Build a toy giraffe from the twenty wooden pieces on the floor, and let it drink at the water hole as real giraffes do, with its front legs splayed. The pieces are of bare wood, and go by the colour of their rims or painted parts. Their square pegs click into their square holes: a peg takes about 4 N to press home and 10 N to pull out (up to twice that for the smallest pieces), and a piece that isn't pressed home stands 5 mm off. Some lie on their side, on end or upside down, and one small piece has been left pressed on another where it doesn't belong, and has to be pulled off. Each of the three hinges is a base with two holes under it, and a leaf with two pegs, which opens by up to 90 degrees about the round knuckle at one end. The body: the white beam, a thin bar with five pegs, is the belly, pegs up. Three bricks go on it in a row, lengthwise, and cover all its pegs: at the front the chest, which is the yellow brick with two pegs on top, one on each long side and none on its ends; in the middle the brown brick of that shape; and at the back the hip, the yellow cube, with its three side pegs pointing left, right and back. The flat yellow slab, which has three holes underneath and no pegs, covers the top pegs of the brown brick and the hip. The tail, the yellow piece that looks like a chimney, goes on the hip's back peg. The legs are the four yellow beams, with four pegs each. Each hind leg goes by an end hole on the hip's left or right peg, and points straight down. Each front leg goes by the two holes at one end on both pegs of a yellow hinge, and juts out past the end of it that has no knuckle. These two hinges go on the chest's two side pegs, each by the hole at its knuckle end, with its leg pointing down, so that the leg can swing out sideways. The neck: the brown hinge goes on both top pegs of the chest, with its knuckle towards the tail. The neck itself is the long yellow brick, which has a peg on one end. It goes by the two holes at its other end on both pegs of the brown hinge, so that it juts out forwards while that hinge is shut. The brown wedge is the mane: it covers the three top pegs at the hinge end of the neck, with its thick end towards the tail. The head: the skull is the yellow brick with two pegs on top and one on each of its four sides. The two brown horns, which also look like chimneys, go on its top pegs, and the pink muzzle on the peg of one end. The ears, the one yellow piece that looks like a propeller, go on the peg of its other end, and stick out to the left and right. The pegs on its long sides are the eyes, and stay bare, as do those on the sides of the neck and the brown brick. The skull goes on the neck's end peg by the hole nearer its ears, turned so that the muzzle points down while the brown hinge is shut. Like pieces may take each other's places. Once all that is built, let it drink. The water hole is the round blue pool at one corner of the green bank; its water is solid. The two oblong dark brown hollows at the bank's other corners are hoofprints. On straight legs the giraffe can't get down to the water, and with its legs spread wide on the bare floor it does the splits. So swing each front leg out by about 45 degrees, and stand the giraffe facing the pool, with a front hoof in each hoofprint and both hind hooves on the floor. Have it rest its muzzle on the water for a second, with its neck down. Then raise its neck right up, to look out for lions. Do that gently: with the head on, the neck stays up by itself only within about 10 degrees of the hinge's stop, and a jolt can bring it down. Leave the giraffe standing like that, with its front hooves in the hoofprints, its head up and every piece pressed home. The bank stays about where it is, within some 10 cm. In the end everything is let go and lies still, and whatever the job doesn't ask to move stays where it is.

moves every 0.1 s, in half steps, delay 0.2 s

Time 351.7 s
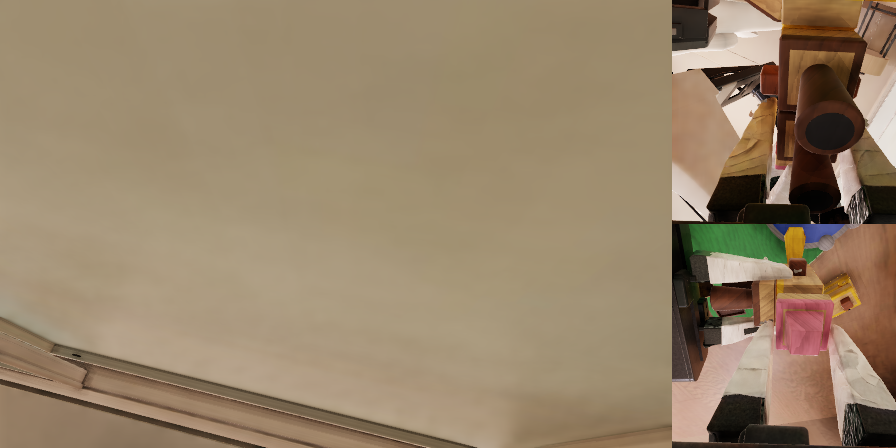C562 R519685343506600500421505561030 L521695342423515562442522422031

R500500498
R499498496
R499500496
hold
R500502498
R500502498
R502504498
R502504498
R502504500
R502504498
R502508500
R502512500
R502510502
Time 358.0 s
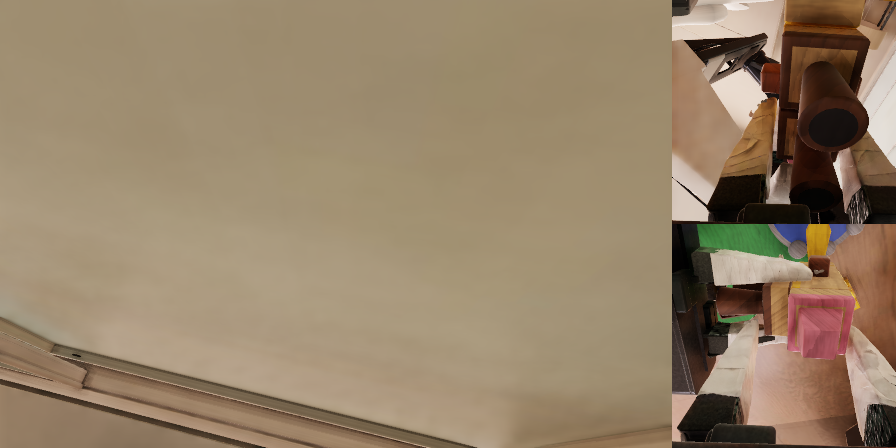C562 R519684341506600500420505559049 L517688340419506558445522420031

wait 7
R499482496
R499462492498500498500
R495436487500500498500
R494416479499502496500 L502504500
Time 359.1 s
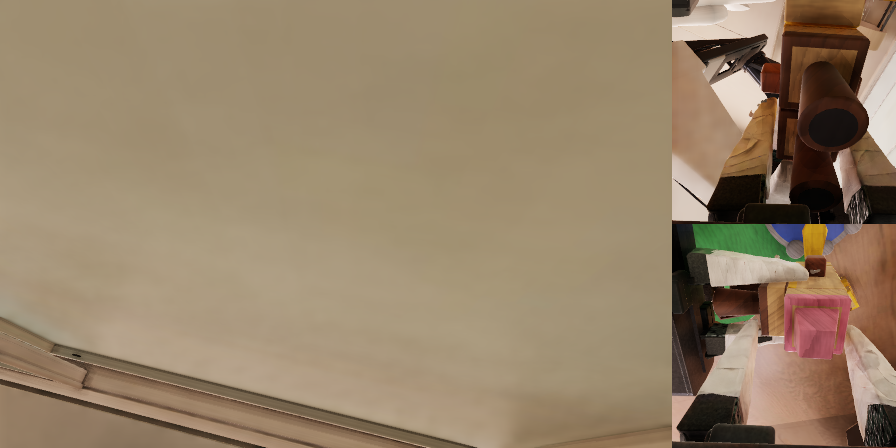C562 R519684342506600500420504560049 L517688340419506558445523420031

R480440471506518491500 L504506499
R462476471514536489500 L504506501
R437526481518546497500 L502504502
R433554492516552501500 L500504502
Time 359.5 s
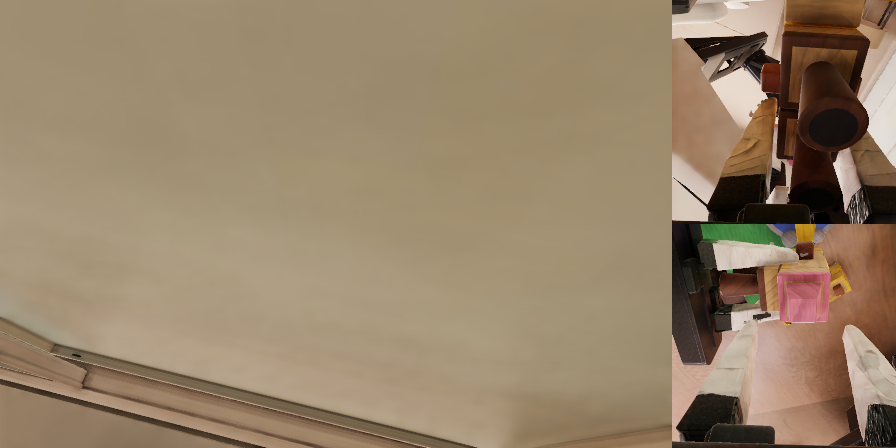C562 R516676341508600505425502566050 L516687340419505558444523420031

R434570506511552506500
R424586516509550515500
R426582528508550513500 L494498499486500501490
R428568528504552511500 L486498501474502503490
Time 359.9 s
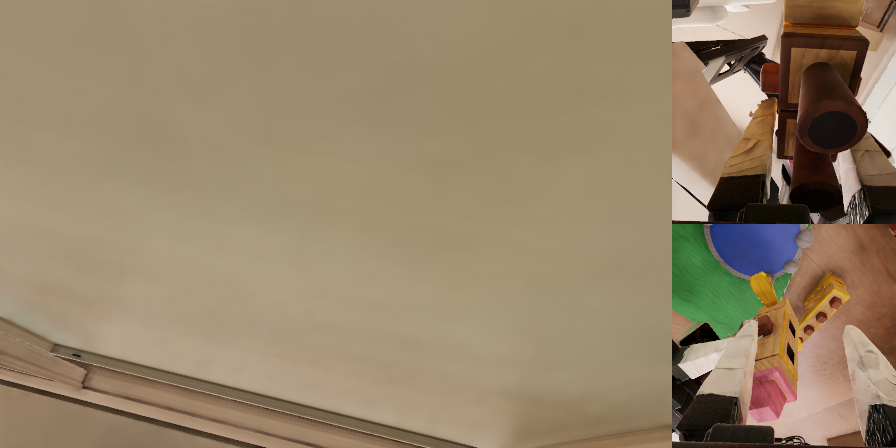C562 R504689341509599513455492589050 L517688340419506558445523420031

R422560529504552511500 L475496499456504504490
R417556526502552512500 L471496495444506505490
R411546527500552512500 L468492494436508506490
R408538532500552512500 L468490494438510506490
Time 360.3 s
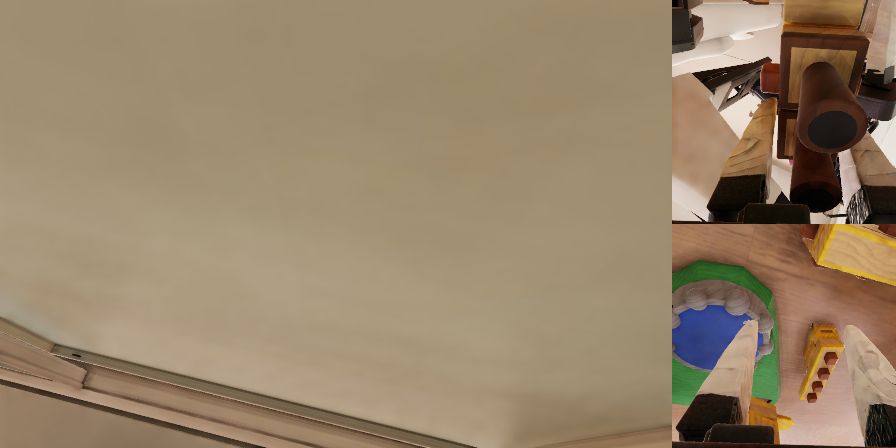C562 R488706348505599516492484598050 L514689340420518557443505418031

R404526532498552511500 L468490494440512503490
R400520533496552513500 L468492494440514503490
R397506536496552513500 L466492494442518503490
R397498536496552513500 L467494496443520501490
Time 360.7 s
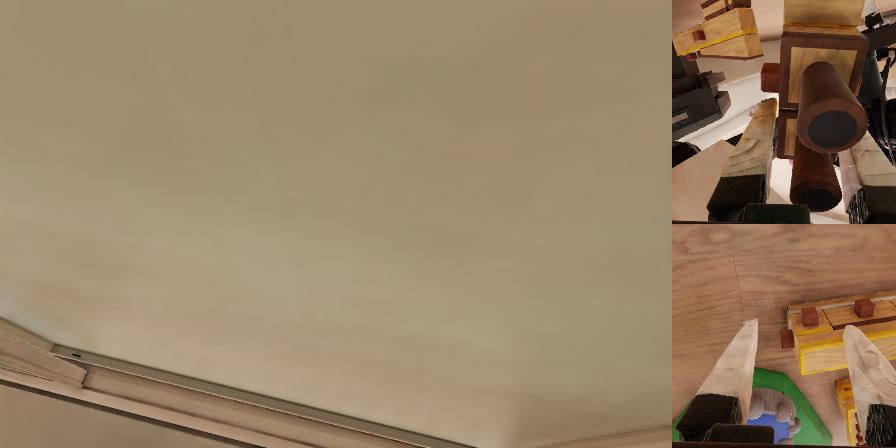C562 R469716356501599515532485594050 L508690340424541551436470429031

R396484534492552514500 L466494494445522500490
R398476531490552514500 L467494496447526500490
R411474545494548511500 L465500496449528497490
R421478556498548511500 L465508498450528495490
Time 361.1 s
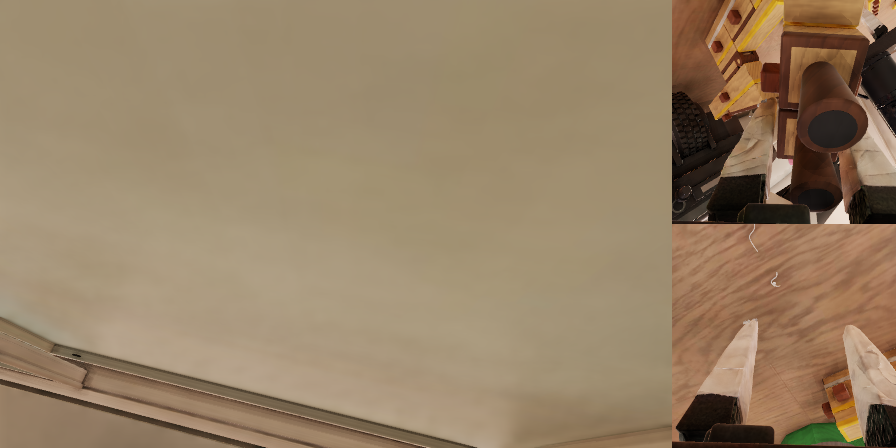C562 R447718364496599513567493574050 L503690339433561542426447458031

R451496566503538507500 L465524498452532495490
R477514572507526505500 L465540500454534492490
R499522547506512501500 L465554500455534490490
R505522526 L464558503457536490490
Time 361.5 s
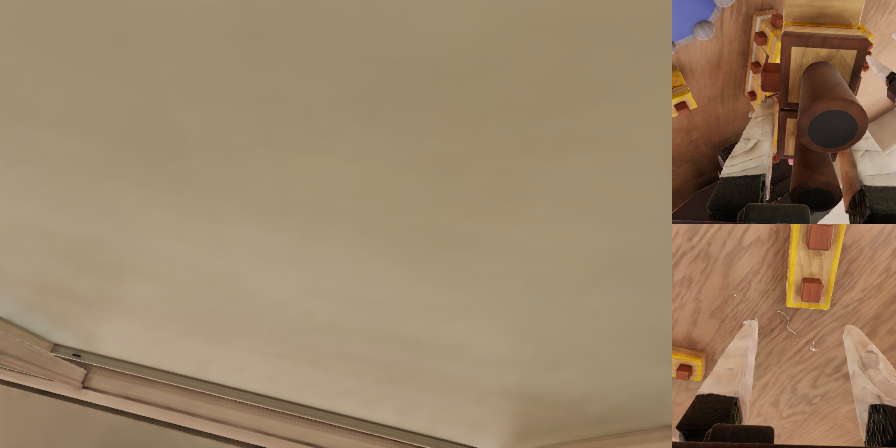C562 R433716374493599513587500549050 L498693338445577531418443498031

R509512502 L465560507461538487490
R510506488 L465560507463540485490
R510500488 L467560508466542482490
R510498488 L467560508466542480490
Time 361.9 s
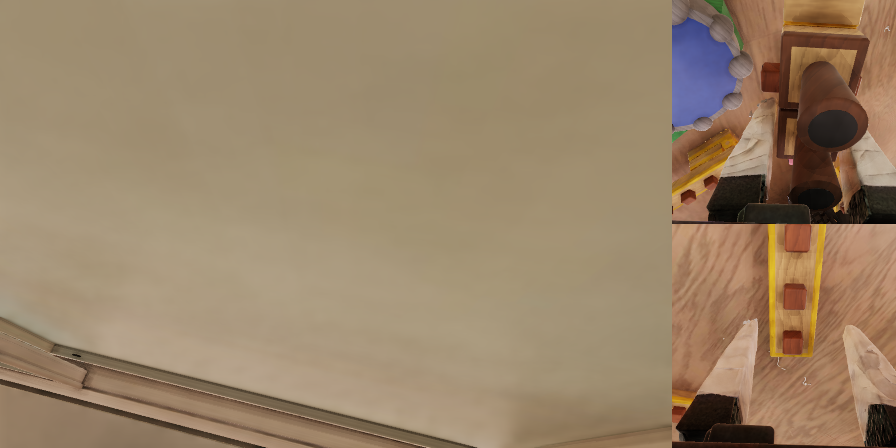C562 R432720380492598517589499546050 L492704337459589518419455537031

R510498488 L467562508468544480490
R510498488 L466562513472544479490
R508498490 L468562512473542477490
R507498495 L468562512475542476490
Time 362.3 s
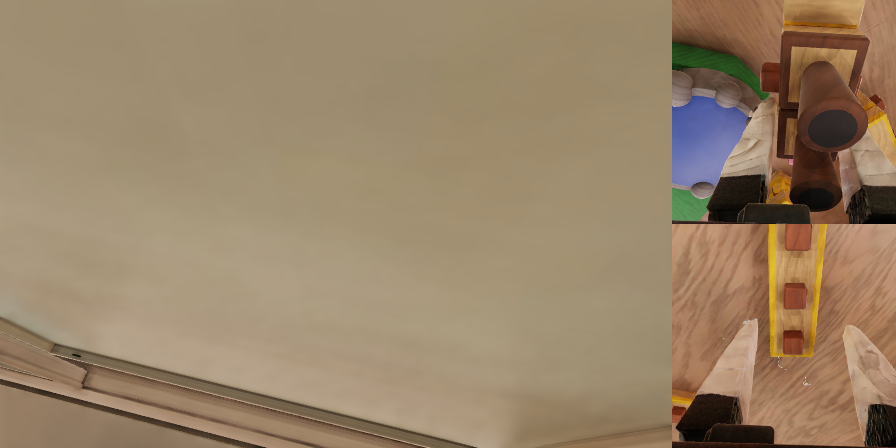C562 R432720380492598517589499546050 L487715336476597504432480570031

R503498495 L478558512484530481490
R501498496 L490556510491518485490
L499550506494508491490
L499544504
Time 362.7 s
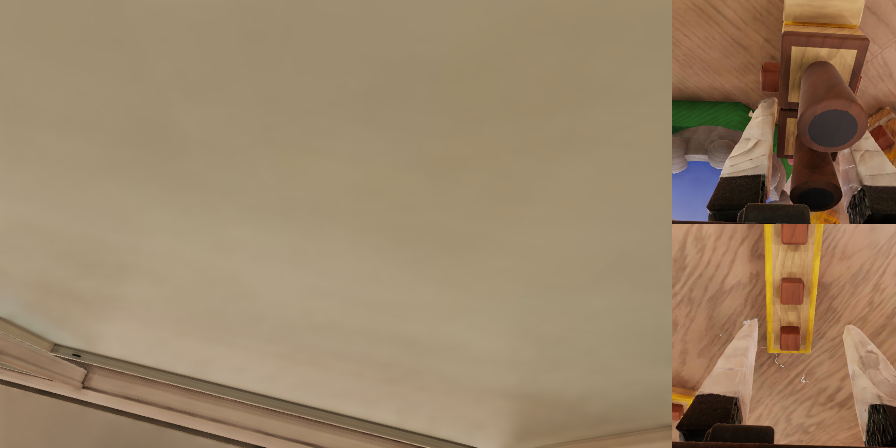C562 R433720380493598516589499546050 L482725337490599494451500587031

L502534502
L502526502
L502524500
L504522499
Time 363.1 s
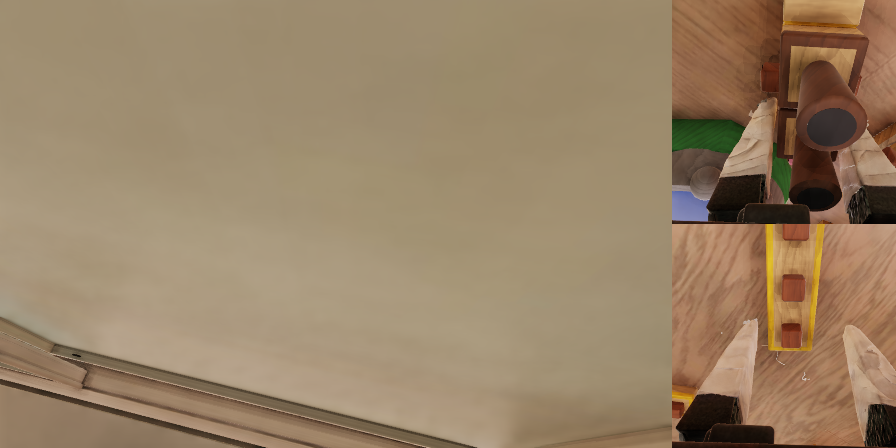C562 R433720379493598516589499546050 L481730337493599493454503589031

L506522499
L506524499
L506522499
L506522499
L506522499
L506522499
L506522499
L506522499
L506522499
L506522499
L506522499
L508522500498498500519
L511522502498500498519
L511512502497500496515
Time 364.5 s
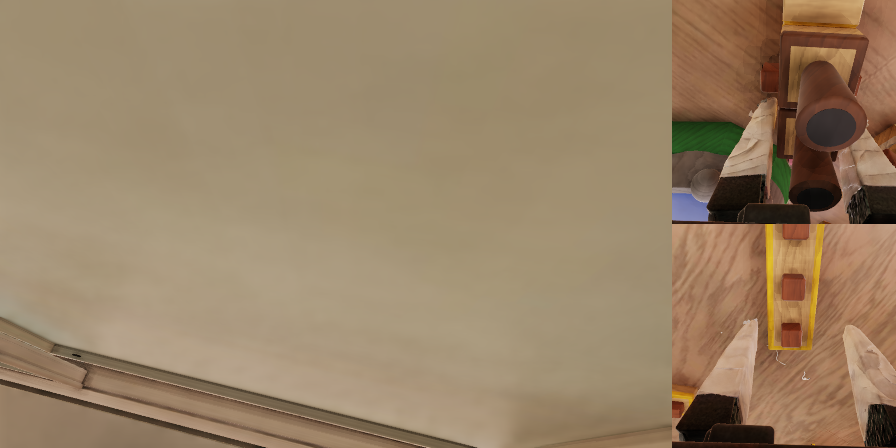C562 R433720379493598516589499546050 L481730337492599493454503589032

L503488504
L498470500
L498458498
L499456494498496502512
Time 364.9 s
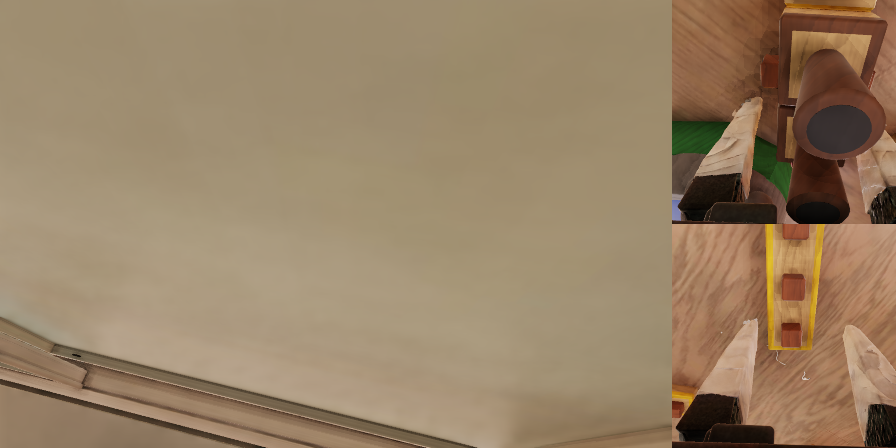C562 R433720379493598516589499546050 L483732338494600492455504589049

L499456492498496502512
L500456492498496500506
L501456494
L501456496
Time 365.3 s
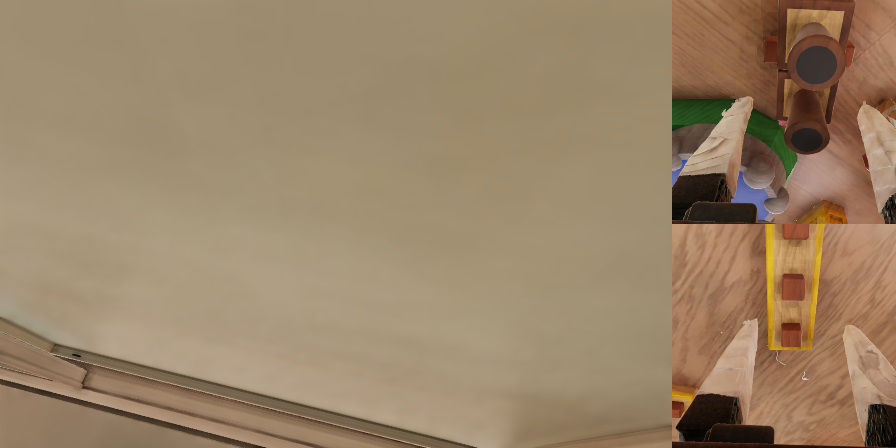C562 R433720379493598516589499546050 L483724338493600493455503589060

L501456496
L501460506502490500500
L503464516506482499500
L505474538515468495500
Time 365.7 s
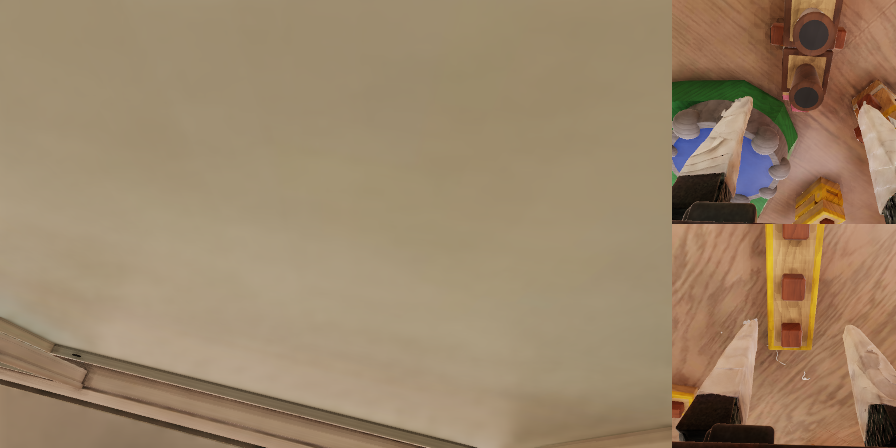C562 R433720379493598516589499546050 L483716339493600493453503588060

L504482554521456494500
L503486560523454492500
L502490563525452491500
L502502565524454487500
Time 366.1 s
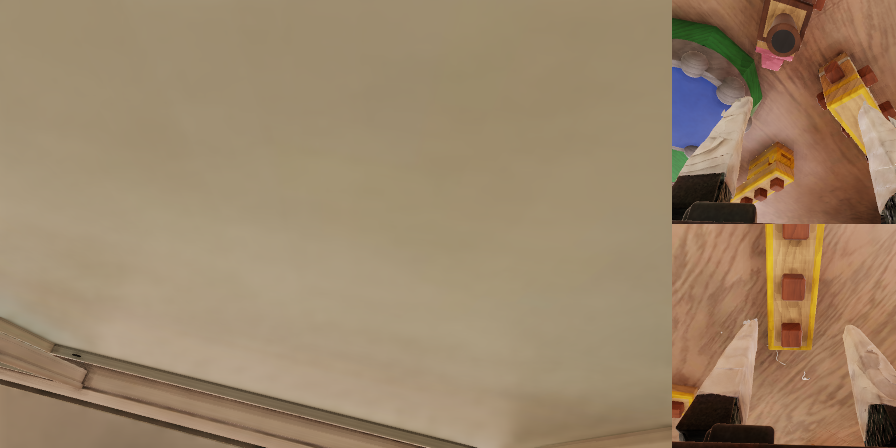C562 R433720379493598516589499546050 L485711347497600504431495572060

L504512564522454486500
L506524564521452482500
L510530565521454480500
L509538557517464483500
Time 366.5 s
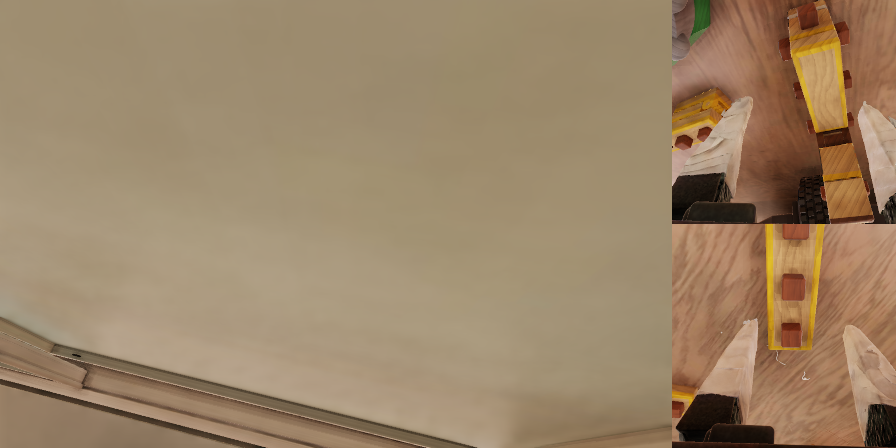C562 R433720379493598516589499546050 L485711359501598521409493541060

L510542551513470483500
L507540535506484489500
L504534522
L500520512
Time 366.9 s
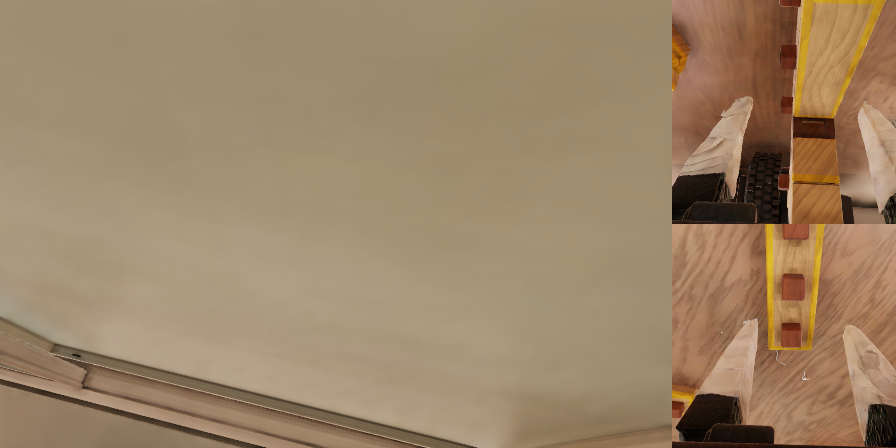C562 R433720379493598516589499546050 L486716369505594533401500517060

L501510504
L498504498
L498504498
L497504496
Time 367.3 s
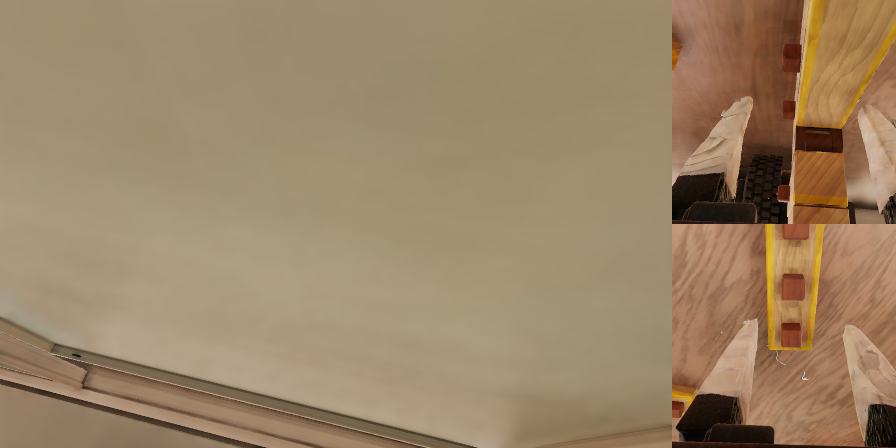C562 R433720379493598516589499546050 L487719371507594534401501517060

L498504498
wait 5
L495482495500498502500
L490464492
L488464490
L486470492503498504500
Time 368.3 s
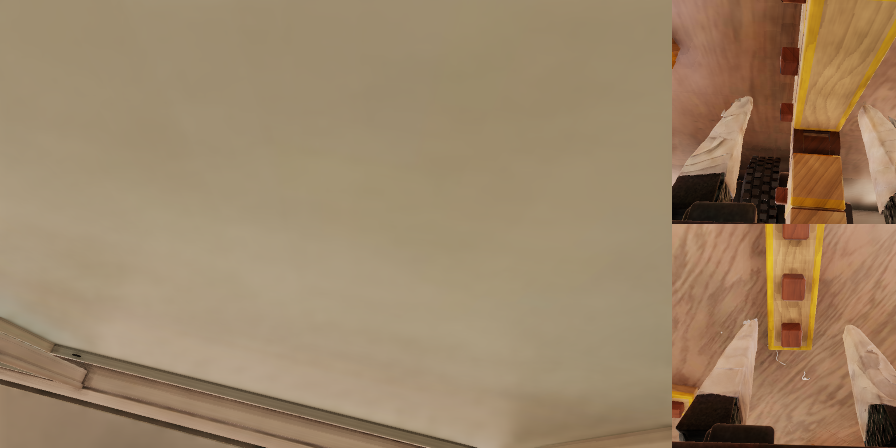C562 R433720379493598516589499546050 L487719371506594533401501515060

L498496498
L505516505
L505516505
L505508507
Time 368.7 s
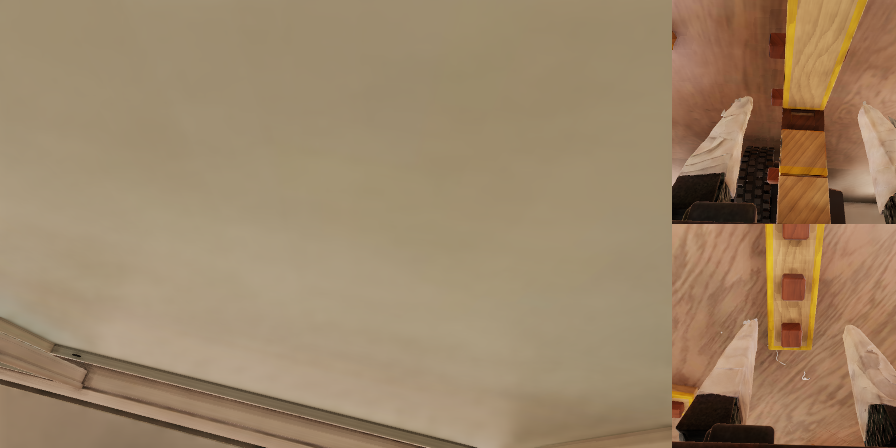C562 R433720379493598516589499546050 L484715370503594534401499514060

L501500506
hold
hold
hold
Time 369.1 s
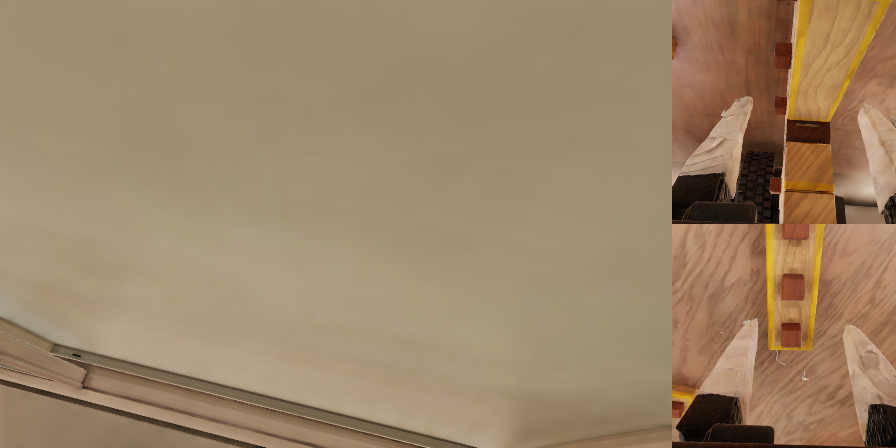C562 R433720379493598516589499546050 L485717370504594534401499514060

L500514508502504498500
L496528513504506497500
L497526515
L503526514
L504524511
L504522509
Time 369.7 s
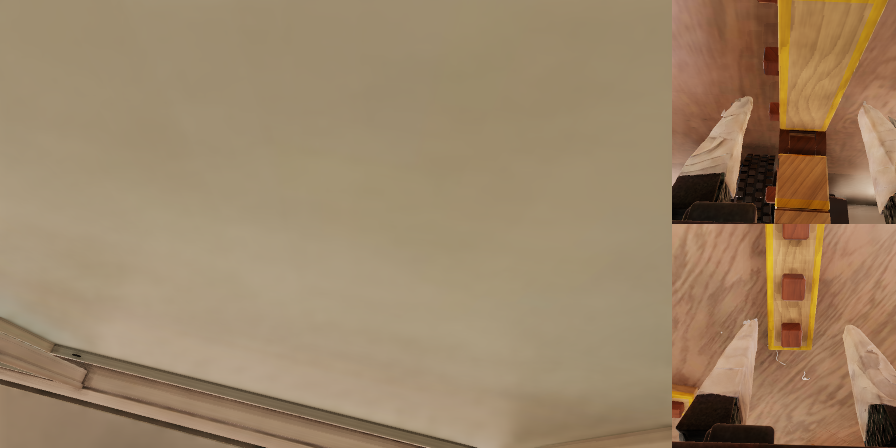C562 R433720379493598516589499546050 L484720372506593536401500516060

L503514506
L501512504
L498512502
L501514504
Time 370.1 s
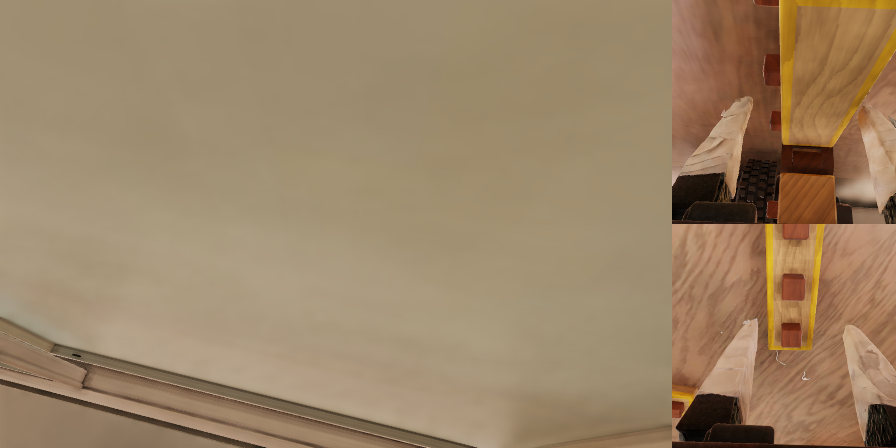C562 R433720379493598516589499546050 L485723373506593536402500517060

L501516506
L501516506
L501512504
L500506502500498500460
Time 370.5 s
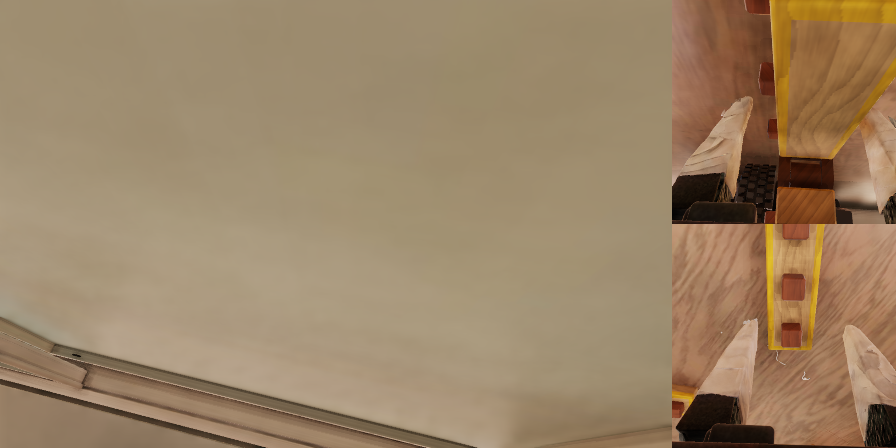C562 R433720379493598516589499546050 L485726374506593536401500517060

L500502500500498500460
L500502498500498500460
L500500498500500500469
L502500498500500500469
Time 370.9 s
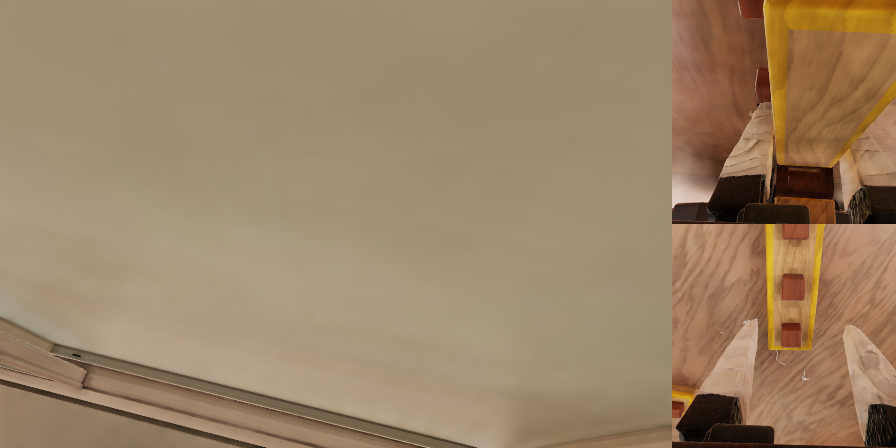C562 R433720379493598516589499546050 L485727375506593536401500517031

L502500498500500500469
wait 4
R500486492 L492482501
R503472485498500500500 L484464501
R502476477 L481438495
R500486480498498502500 L472414493501500504490
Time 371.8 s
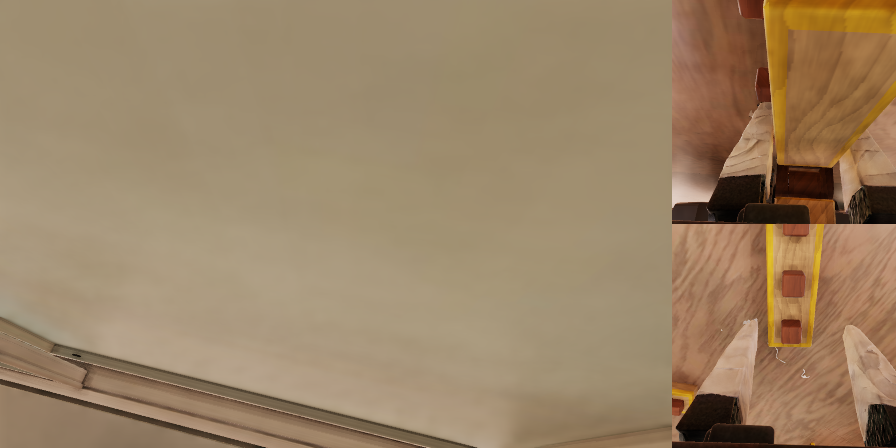C562 R433718378493599516589499546050 L485726374507593536401501516031

R496504489 L479404473503498507490
R497516494 L492408457506496509490
R496514501 L503412442505494507490
R497508505 L504408436506492509490
